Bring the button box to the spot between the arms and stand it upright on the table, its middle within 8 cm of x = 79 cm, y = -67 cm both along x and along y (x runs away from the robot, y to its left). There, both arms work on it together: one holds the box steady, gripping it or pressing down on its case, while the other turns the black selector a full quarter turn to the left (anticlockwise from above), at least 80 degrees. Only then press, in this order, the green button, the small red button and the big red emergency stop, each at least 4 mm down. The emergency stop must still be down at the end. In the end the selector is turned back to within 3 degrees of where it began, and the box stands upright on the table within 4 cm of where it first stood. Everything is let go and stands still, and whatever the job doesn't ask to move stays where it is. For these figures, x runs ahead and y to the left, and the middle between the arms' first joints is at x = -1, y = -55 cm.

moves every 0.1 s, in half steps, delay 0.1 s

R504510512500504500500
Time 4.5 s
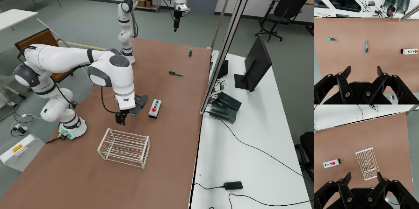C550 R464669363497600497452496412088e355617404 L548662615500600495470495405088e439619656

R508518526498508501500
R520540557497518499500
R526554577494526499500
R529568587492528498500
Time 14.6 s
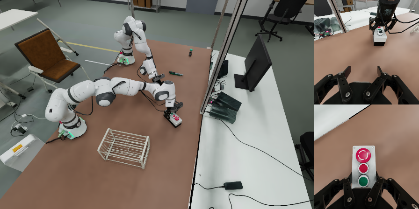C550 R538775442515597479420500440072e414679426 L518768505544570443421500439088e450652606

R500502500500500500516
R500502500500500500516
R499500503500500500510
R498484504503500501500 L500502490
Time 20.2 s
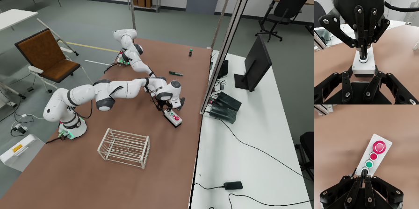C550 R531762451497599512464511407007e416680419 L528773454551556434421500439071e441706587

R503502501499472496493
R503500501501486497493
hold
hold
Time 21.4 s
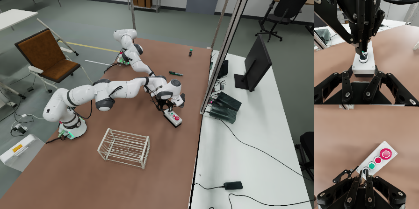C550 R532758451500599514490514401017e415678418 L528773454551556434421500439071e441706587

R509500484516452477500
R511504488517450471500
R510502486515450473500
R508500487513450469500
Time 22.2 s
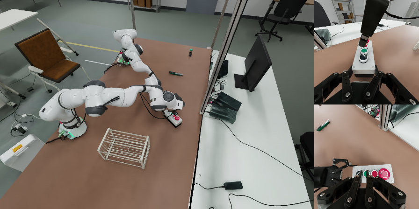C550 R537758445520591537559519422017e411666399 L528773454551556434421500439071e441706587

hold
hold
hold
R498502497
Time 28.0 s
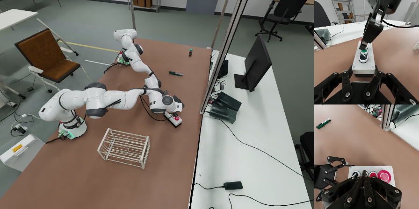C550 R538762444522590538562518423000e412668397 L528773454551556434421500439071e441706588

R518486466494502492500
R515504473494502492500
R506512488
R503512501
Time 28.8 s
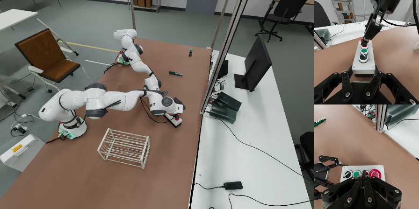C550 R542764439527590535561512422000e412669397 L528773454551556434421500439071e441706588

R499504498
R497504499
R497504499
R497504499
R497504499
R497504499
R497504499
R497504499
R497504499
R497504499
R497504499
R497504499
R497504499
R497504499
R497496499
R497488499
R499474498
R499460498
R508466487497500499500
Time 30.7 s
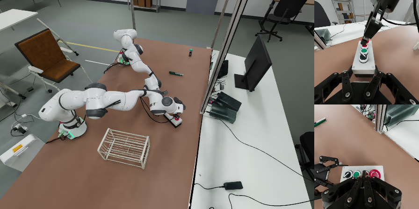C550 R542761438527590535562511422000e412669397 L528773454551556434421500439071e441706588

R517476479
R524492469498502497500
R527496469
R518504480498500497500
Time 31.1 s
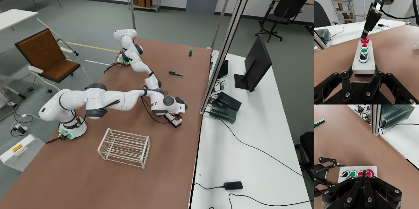C550 R546758433529590533561509421000e412669397 L528773454551556434421500439071e441706588

R510508493
R503508501
R503504501
R499506498
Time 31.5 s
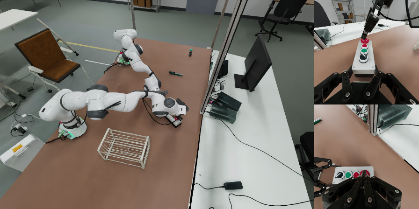C550 R548760432530590532561508421000e413672397 L528773454551556434421500439071e441706587

R498508501
R498508501
R497510499
R497508499
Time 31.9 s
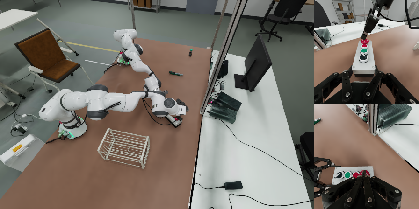C550 R548761431530590532561508421000e413673397 L528773454551556434421500439071e441706587

R498504501
R498504501
R498504501
R498504501
hold
R498504501
hold
R498504501
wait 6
R498498501500500500522
R498490501500500500522
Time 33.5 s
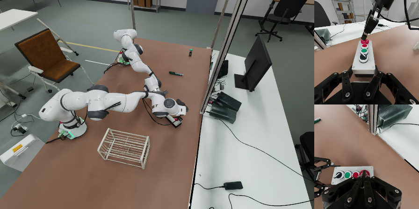C550 R548761431530590532561508421001e413673397 L528773454551556434421500439071e441706587

R493480505499506506518
R488470508500512510508
R477470523500526522500
R469480536502540530500
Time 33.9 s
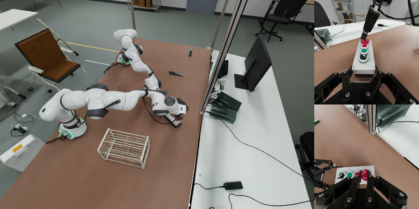C550 R546759433527591530555511417022e413671399 L528773454551556434421500439071e441706587

R463492542497546534500
R465492544497548534500
R462490541494548533500
R465488537493548532500
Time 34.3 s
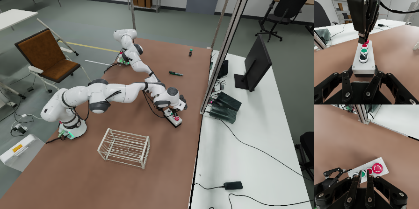C550 R539758442513597522520519404021e414671409 L528773454551556434421500439071e441706587

R468492539492548527500
R470496540491544526500
R480504524494530516500
R490510514497516509500
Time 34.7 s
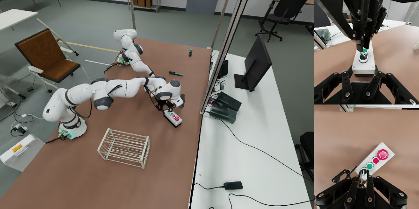C550 R532758449500599513486513402021e415676418 L528773454551556434421500439071e441706587

R498516504501506504500e503518505
R498514504
R499506506e500500500
R497500502
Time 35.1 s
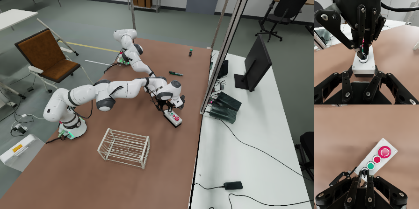C550 R531762451497599512481511402021e416681420 L528773454551556434421500439071e441706587

R500494500
R500494500
R499494503
R498494501
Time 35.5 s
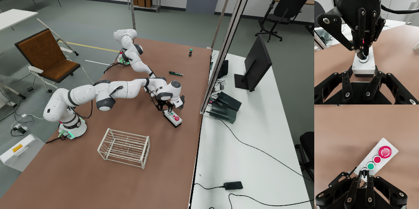C550 R531763450498599512481511402021e416681420 L528773454551556434421500439071e441706587

R498494501
R498494501
R498494501
hold
hold
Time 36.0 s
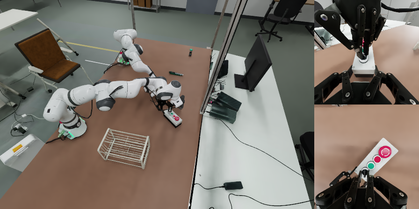C550 R531762451497599512481512403021e416681420 L528773454551556434421500439071e441706587

hold
hold
R500500500500500500478
R500502500500500500478
R500502500500500500482
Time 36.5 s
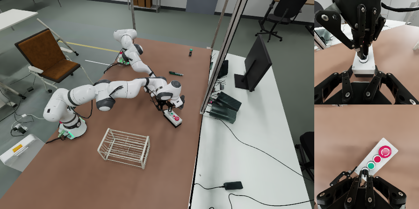C550 R531762451497599512481512403007e416681420 L528773454551556434421500439071e441706587

R500502500500500500493
R500502500500500500493
R500502500500500500493
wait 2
R500502500500512500493
R500500500499522503493
R500500500499542506493
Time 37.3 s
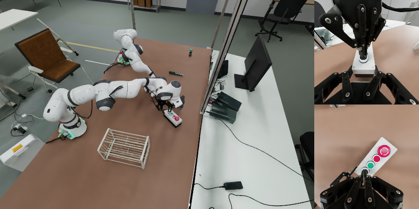C550 R531762451497599513475512404007e416681420 L528773454551556434421500439071e441706587

R500500500498560508493
R500500500497572509493
R500500500497578509493
R500502500497580509493
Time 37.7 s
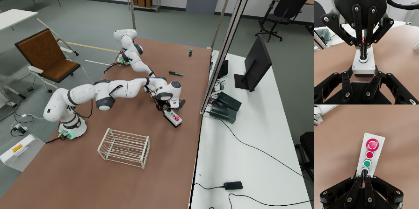C550 R531762451497599513433508426006e416680420 L528773454551556434421500439071e441706587

R500502500497578509493
R500502500497578509493
R500502500497580509493
R500502500497574509493
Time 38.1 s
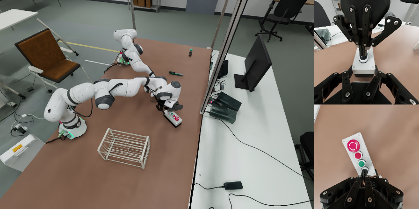C550 R531762450497599513403500477006e415679421 L528773454551556434421500439071e441706587

R500502500497568507493
R500502500496546505493
R500502500498528504493
R500500500499514503494
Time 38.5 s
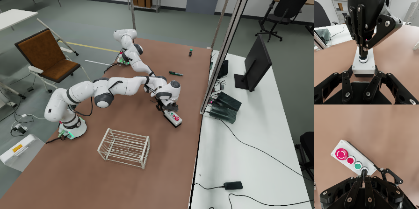C550 R531762450498599512402495519006e415677422 L528773454551556434421500439071e441706587

hold
hold
hold
R500500500500502500540 L500498500500500500517
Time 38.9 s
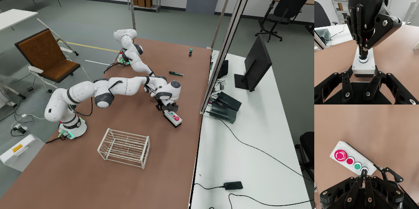C550 R531762450497599513403494522007e415678422 L528773454551556434421500439071e441706587

R500500500500502500540 L500498500500500500517
R500492500499498498540 L498498504500500500517
R502480499499496498540 L494498509501500502511
R503478493491480494540 L479496529504500502500
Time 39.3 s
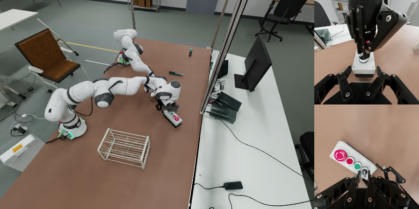C550 R531761451498599513403495523033e415677423 L528773454550556434421500439087e441704587

R505486489486466490540 L467494544505500504500
R509500489479452488540 L462490575505500504500
R509510484475442485530 L467488593508500504500
R511512480472438488521 L485486620508500504500
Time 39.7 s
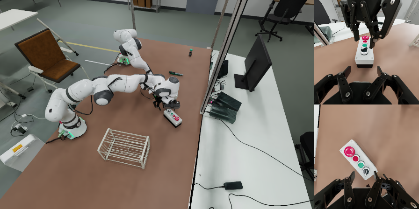C550 R533759449503600502400503494072e413674425 L522771464549560436421500439088e439686587

R509510482472438490511 L493484627509500506500
R510510483471442493500 L497484633509502506500
R512514482472446495500 L494486633509502506500
R509532482480466499500 L492484622506502505500
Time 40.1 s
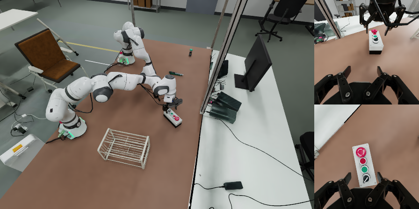C550 R535762446512598485413503451088e412671428 L521768490547566441421501439088e446662597

R510544483490482500500 L491486618506500505500
R513552484496492501500 L493490585
R515550487 L494492555502500503500
R512528492 L495498518
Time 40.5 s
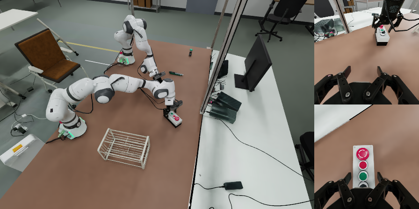C550 R536772443514597479420499441088e413676429 L520766511545569443421501439088e452649609

R507514495 L499500503
hold
hold
hold
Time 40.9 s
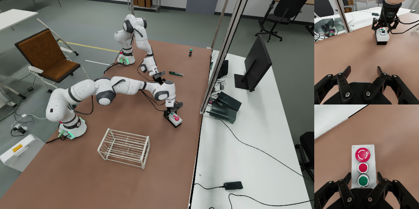C550 R537775442514597479419499441088e414680429 L519765513544570443421500439088e452647610

hold
R502496499499496498460
R502496499499494498460
R500498500502498499460
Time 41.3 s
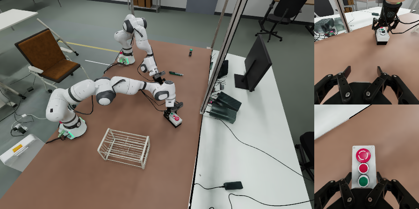C550 R538775442515597479421499439079e414679428 L519765513544570443421500439088e452647610

R498500501502500499460
R500494500500500500460
R500488500500500500460
R492466506500506500460
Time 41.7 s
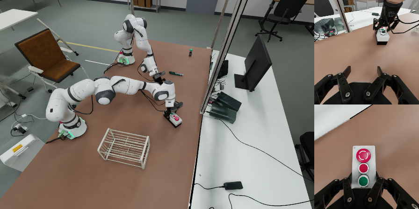C550 R537774442516597479421500439072e414677428 L520765513544570443421500439088e452647610

R485446513500512500490
R452444533500530500490
R431458548500546500490
R412480559498556501490
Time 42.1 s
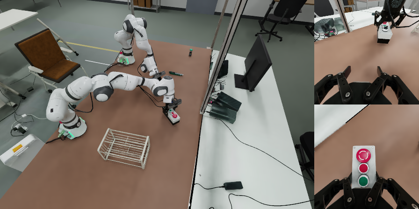C550 R532766446512597478412500453072e411670431 L520765513544570443421500439088e452648610

R408484561498562501490
R407492559500564500490
R407498559499564498490
R419510551499554498490
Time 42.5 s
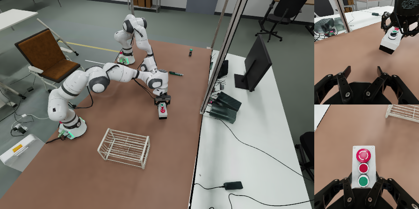C550 R512765459500597475400500498072e404660438 L520765512544570443421500439088e452648610

R431514545498546501490
R463514523500528500490
R484510509500512500490
hold
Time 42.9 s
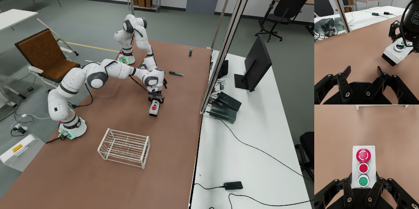C550 R500768467493596475403500525072e401657442 L520765512544570443421500439088e452648610

hold
R503494501
R503494501
R500494500
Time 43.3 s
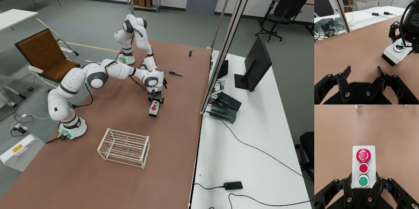C550 R500769467493597475403500526072e401657443 L520765512544570443421500439088e452648610

hold
hold
hold
R499508498
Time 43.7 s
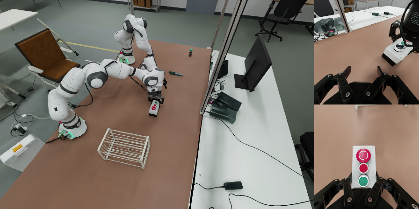C550 R500768467493597475403500526072e401657443 L520765512544570443421500439088e452648610

R500514500
R503522501
R506528501
R503524501
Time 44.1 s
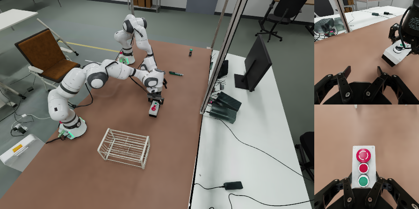C550 R500771467493597475403500526072e401658443 L520765512544570443421500439088e452648610

R503516501
R504506502
R503504501
R503504501
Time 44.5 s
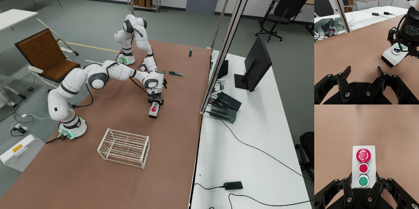C550 R500774467493597475403500526072e402659443 L520765513544570443421500439088e452648610

R503504501
R503502501
R503502501
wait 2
R501500502500500500516
R501500502500500500516
R500500500500500500516
R497502499498500501510
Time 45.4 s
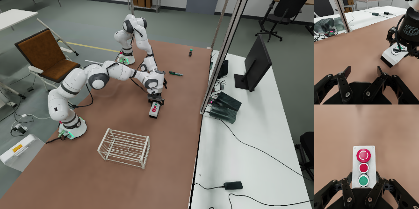C550 R501774467493597475403500526082e402660443 L520765512544570443421500439088e452648610

R497492502
R500480507
R504458512
R504446512
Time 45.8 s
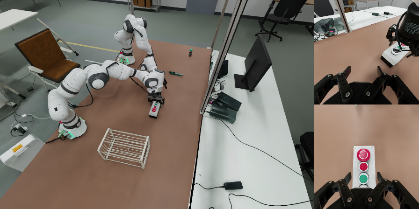C550 R501771468493596475403500526088e401659443 L520765512544570443421500439088e452648610

R503432515
R502426518
R503420522
R503418522
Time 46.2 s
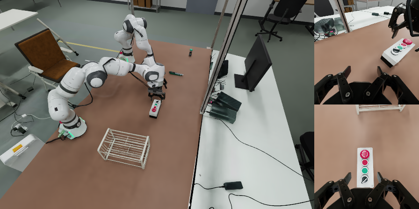C550 R502757472493596474404500526088e400656443 L520765512544570443421500439088e452648610

R503440515
R502462511
R501490504
hold
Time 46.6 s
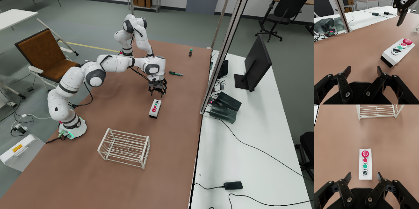C550 R502745474493596474404500526088e399655444 L520765512544570443421500439088e452648610

hold
hold
hold
hold
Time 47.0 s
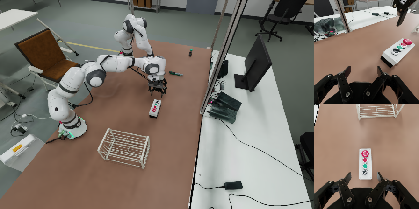C550 R502745475493596474403500526088e399656444 L520765512544570443421500439088e452648610

hold
hold
hold
hold
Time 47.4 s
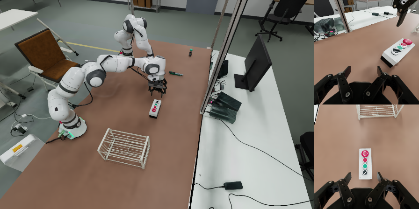C550 R502745475493596474403500526088e399656444 L520765512544570443421500439088e452648610

hold
hold
hold
hold
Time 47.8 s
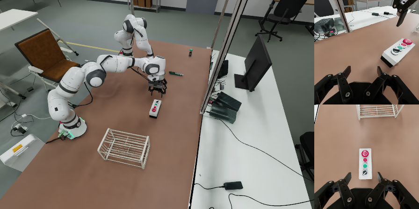C550 R502745475493596474403500526088e399656444 L520765512544570443421500439088e452648610

hold
hold
hold
hold
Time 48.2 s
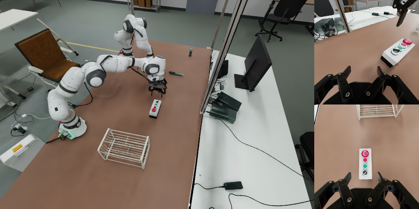C550 R502745475493596474403500526088e399656444 L520765512544570443421500439088e452648610

done
